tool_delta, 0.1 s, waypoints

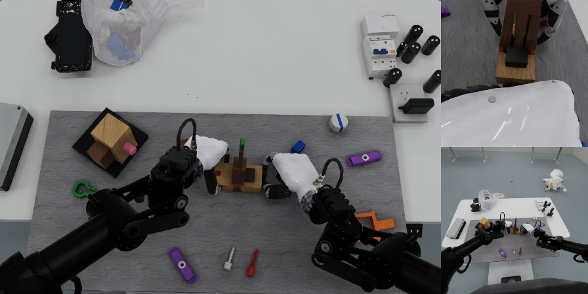R 89 929 282, -77 63 8, 3 -8 100, 0, tips -54 123 180, -63 153 201, -63 120 151, -83 124 141, -103 129 132. L 6 912 289, 46 85 -27, 24 17 96, 52, tips 35 104 188, 38 190 198, 43 127 147, 64 131 139, 85 135 132. Camera 977, 0 93 36, 100 0 0

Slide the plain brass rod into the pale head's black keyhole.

R495501484500501500499t500499500i500499500m500500500 L499499503499502498454t500500500i500500500m500500500
